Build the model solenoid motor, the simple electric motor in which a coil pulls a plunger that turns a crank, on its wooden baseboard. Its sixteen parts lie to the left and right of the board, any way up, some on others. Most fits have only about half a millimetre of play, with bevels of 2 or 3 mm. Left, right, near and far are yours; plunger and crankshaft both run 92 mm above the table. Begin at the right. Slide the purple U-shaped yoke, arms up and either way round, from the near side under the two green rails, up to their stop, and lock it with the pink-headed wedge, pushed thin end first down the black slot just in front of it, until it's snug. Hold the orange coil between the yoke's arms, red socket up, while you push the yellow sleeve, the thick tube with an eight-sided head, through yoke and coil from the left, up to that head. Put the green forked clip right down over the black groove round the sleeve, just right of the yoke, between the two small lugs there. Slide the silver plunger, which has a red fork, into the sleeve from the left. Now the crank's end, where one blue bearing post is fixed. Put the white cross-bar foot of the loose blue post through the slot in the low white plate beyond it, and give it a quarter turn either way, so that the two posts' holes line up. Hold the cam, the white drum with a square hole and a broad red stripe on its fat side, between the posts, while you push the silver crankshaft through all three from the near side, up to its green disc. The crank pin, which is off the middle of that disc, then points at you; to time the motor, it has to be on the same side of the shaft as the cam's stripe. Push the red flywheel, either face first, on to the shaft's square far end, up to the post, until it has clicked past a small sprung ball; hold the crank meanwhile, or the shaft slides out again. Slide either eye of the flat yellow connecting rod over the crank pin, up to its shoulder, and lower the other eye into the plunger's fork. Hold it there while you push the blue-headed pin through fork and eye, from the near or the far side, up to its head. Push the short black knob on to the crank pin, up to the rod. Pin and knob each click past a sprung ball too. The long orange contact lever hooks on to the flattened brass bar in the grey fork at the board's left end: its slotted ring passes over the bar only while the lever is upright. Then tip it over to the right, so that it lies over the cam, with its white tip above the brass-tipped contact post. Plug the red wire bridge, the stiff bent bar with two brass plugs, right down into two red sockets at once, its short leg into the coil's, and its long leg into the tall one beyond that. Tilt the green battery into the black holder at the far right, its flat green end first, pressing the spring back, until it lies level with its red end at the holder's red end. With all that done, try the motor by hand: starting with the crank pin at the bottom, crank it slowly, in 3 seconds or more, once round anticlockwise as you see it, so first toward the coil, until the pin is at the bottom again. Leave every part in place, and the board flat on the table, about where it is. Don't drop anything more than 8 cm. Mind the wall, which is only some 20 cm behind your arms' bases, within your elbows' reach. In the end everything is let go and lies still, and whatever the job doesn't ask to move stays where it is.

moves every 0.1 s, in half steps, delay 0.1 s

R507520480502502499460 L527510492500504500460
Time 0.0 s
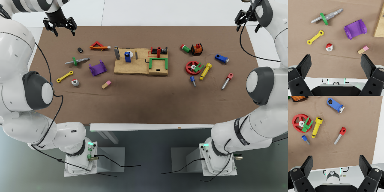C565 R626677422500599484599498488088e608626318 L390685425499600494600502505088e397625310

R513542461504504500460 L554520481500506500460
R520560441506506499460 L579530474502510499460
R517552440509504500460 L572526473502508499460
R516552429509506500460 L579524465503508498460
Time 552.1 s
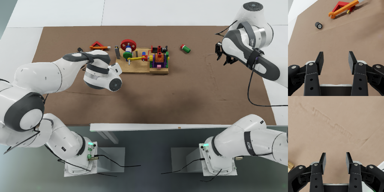C565 R604707398504600501564498423042e627627281 L420739415454557568582557508049e395624302

R570526436499522507500 L453470531488488479500
R552526441499518507500 L463470528491492484500
R552526441500518509500 L460470531491492484500
R555528439499520507500 L461472533492490482500
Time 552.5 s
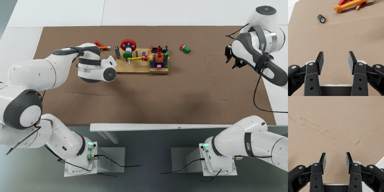C565 R615708393504600501555498417042e629629275 L413738418453564560586550513049e393624302

R565530436499524507500 L457472538490488478500
R547528444500518509500 L464472534493492483500
R548530446502518508500 L462476539493492483500
R551530444502520508500 L462480542492490482500
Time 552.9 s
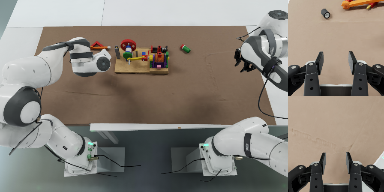C565 R627709388504600500545498411042e629631269 L407737422454572553589542519049e391624302

R561534441502524508500 L458482548489488481500
R542532449502518508500 L466484546492494486500
R542534449502520508500 L465486552492492486500
R543536451502522508500 L466490553493490483500
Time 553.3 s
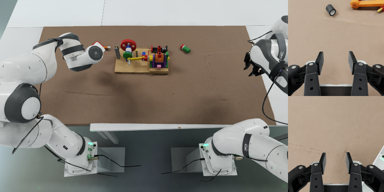C565 R638711383505600499534498406042e628632265 L401736425457579545590535526049e390624303

R553538447502524508500 L461492561491488480500
R537536456504518507500 L468490557494492485500
R538538458505514509500 L463490562495492487500
R541540459507510508500 L465492561494490485500
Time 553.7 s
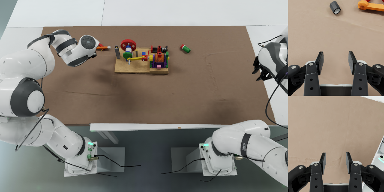C565 R648713378505600498524497403042e626633262 L396737429461584537591528532049e391624307

R549544457507508508500 L462492567493488483500
R532540464507504508500 L465490561496494489500
R532544464506498510500 L463490564496492489500
R537546463506494510500 L465494565494490485500
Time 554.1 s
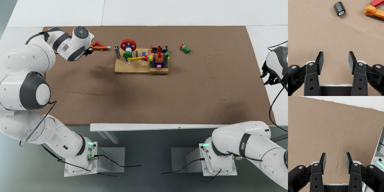C565 R660716373505600498515497401042e625634260 L391738434466590528589521540049e395625313

R548552462505492509500 L461494570493488483500
R533546468507492508500 L462490563494492490500
R532552471507492508500 L460492564495492491500
R535558472505490509500 L463494562493490488500
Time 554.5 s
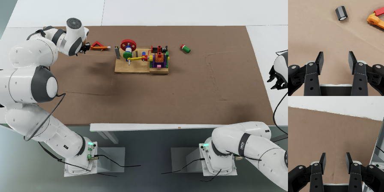C565 R670720368505600498513498401042e625635259 L388739440473594521587514547049e398627319

R544566468504490507500 L461496565491486484500
R531560474502490508500 L463494557494490490500
R510550485502492508500 L458500569490486487500
R490538494501492506500 L460506577487480480500
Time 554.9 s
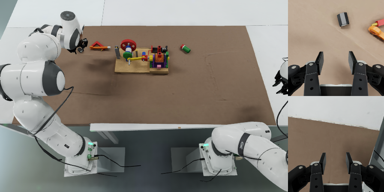C565 R679725364504600500514499401042e626635258 L384740445480597514583509554049e402630327

R482530501500492504500 L460510589485478474500e502560606
R479528500500490504500 L460514593486478476500e495566610
R478528501500490504500 L464516584489484481500
R478528501500490504500 L470518569492488486500
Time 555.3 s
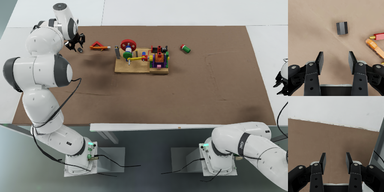C565 R680726363503600500514499401042e626635258 L381743453492600504576503565049e403636338

R479524500500494504500 L478516558496492489500
R486518499 L482512549497496490500
R493508499 L481506540498498492500
L479504532
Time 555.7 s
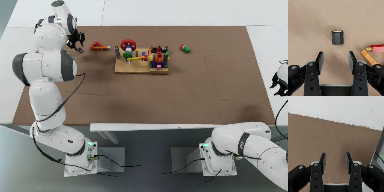C565 R677729364502600499518499402042e626635258 L381748459498600499571502571049e403643347

L479504528
L479506523505504497500
L479506521505504497500
L479502521505504497500
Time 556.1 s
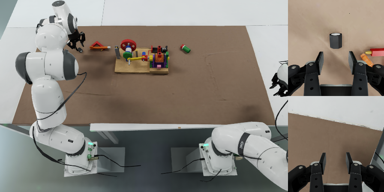C565 R677729363502600500518499402042e626635258 L380750460499600497570503572049e403645350

L479498521506504499500
L478494522506506499500
L479492523508506498500
L479490523508506498500
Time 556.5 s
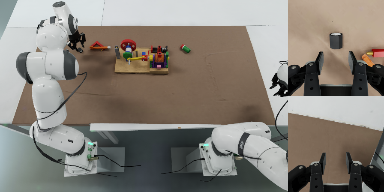C565 R677729363502600500518499402042e626635258 L381752460499600496570503572049e403646351

L479490523508506498500
L480490518506504499500
L487492514
L495496507
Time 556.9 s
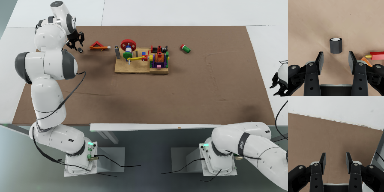C565 R677729364502600500517500401042e626635258 L378751462500600499571501571049e402646351

L502500503
L505502502
hold
hold
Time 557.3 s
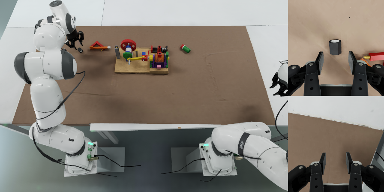C565 R677729364501600500517500401042e626635258 L378750463500600500571500570049e401646351

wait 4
L499516498
L499530498500496500500
L501538497
L500534496
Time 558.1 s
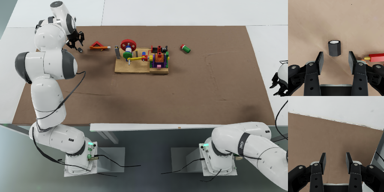C565 R677729364501600500517500402042e626635258 L378752463500600500571500570049e402647352

L501530493
L501524493
L502522492
L502520492
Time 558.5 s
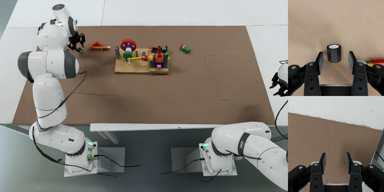C565 R677729364501600500517500402042e626635258 L378757463500600500571500571049e402649354

L503522489
L503522489
L503518489
L503512489
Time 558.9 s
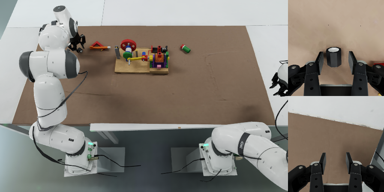C565 R677729364501600500517500402042e626635258 L378760464500600500570500571049e402650355

L505508488
L505504488
L505502488
L505502488
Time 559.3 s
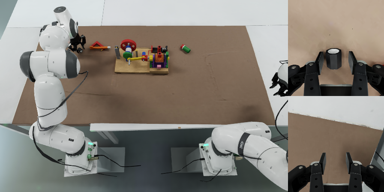C565 R677729364501600500517500402042e626635258 L378761464500600500570500571049e403650355

L503498489
L502496492
L503492494
L503492494
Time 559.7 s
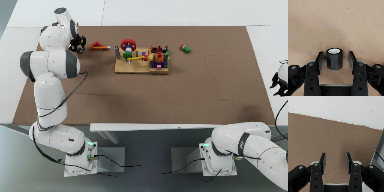C565 R677729364501600500517500402042e626635258 L378762463500600500570500571049e403650355

L503492496
L499496498
L497492499
L497490502
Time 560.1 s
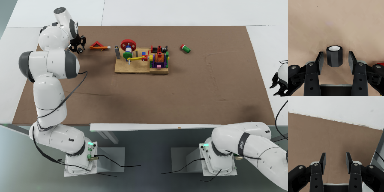C565 R677729364501600500517500402042e626635258 L378761462500600500570500571049e402649354

L498470501
L500450500
L499428498
L499412494
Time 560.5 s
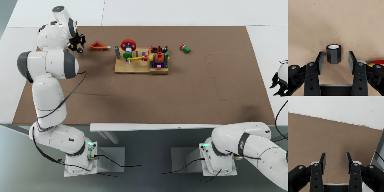C565 R677729364501600500517500402042e626635258 L378758463501600501570498571049e402648353

L495386496
L489366497494500506500
L484398500493500508500
L482436501494498510500
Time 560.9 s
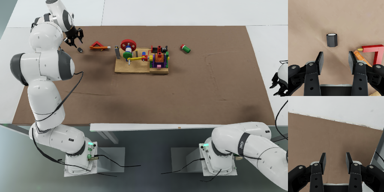C565 R677729364501600500517500402042e626635258 L380741462505600502571495571049e401643348

L483478503495496512500
L483502503493496513500
L484508504493496513500
L484508504493496513500
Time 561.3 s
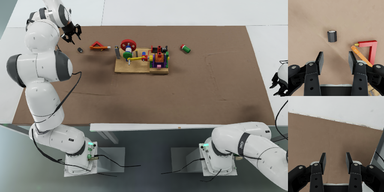C565 R677729364501600500517500402042e626635258 L380735462505600502571495570049e400641346

L488506507494496510500
L491504509497498506500
L492502511
L496502509
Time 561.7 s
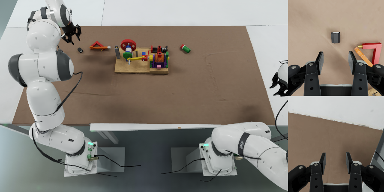C565 R677729364501600500517500402042e626635258 L379736461501600500570499571049e401642346

L496500505
hold
hold
L501498497
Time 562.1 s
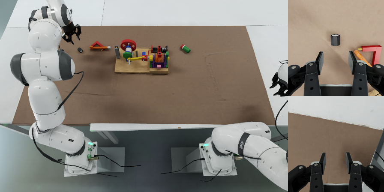C565 R677729364501600500517500402042e626635258 L378736463500600500570500571049e401643348

L503498496
L503498496
L503498496
L503498496
L503498496
L503498496
L503498496
L503498496
L503498496
L503498496
L503498496
L503522496
L503540496
L503552496
L502558503
L502556508
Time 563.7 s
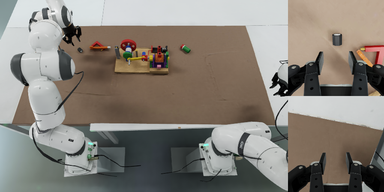C565 R677729364501600500517500402042e626635258 L378739461500600498570501572049e401643348

L502550512
L502544515
L502540515
L502538515
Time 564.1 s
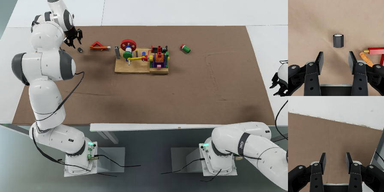C565 R677729364501600500517500402042e626635258 L378744460499600498570502572049e401644349

L502538515
L502538515
L503534517
L503530517
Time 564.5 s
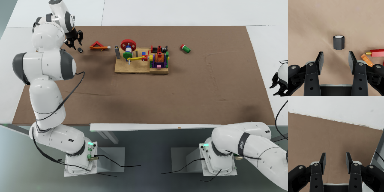C565 R677729364501600500517500402042e626635258 L378747460499600498570502572049e402644349

L503524517
L503520517
L503520517
L503518517
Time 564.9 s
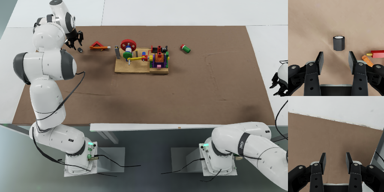C565 R677729364501600500517500402042e626635258 L378748460499600498570502572049e402645350

L501518513
L499514510
L498506505
hold
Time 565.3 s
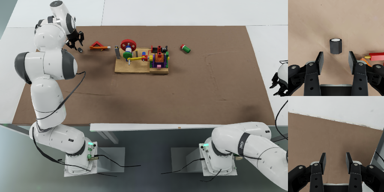C565 R677729364501600500517500402042e626635258 L378751462500600500570500572049e402646351

L499494503
L501494502
L501494502
L501494502
L502510503500498500500
L504524503500496500500
L502534503501494502500
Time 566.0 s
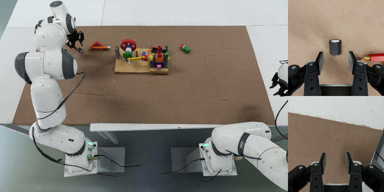C565 R677729364501600500517500402042e626635258 L378751462500600500570500571049e402646351

L501534502499494503500
L500534500499494503500
L499532498498494501500
L499528498500494500500
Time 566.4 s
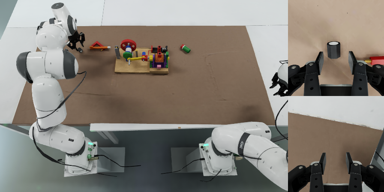C565 R677729364501600500517500402042e626635258 L378754463500600500570500572049e402647353

L499528498501494502500
L498528497
L500530496
L501524493
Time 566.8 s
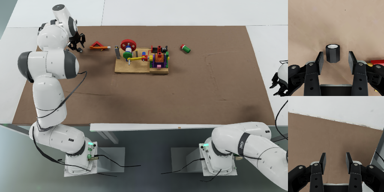C565 R677729364501600500517500402042e626635258 L378757464500600501569499572049e402649354

L501518493
L499514494
L499510494
L499510494
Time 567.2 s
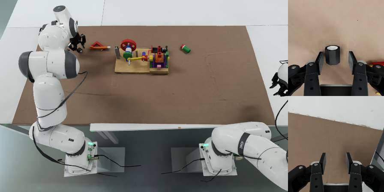C565 R677729364501600500517500402042e626635258 L378759464500600501569499572049e402649354

L499508494
L502506495
L503502496
hold
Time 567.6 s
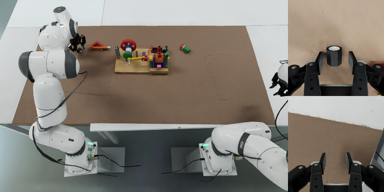C565 R677729364501600500517500402042e626635258 L378760463500600500568500573049e402649354

hold
hold
L502498499498500501460
L502498499498500501460
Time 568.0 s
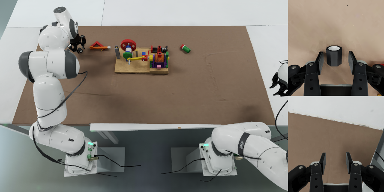C565 R677729364501600500517500402042e626635258 L378760463500600500568500574048e402649354

L500498500498500501460
L499498498498500501469
L497498499498500501474
L497498499498500501474
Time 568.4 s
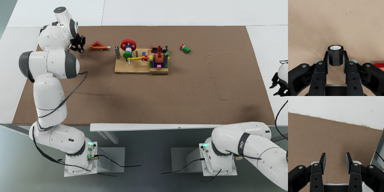C565 R677729364501600500517500402042e626635258 L379760463500600500568500574026e403649354

L497498499498502501474
hold
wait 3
L497498502
L497498502
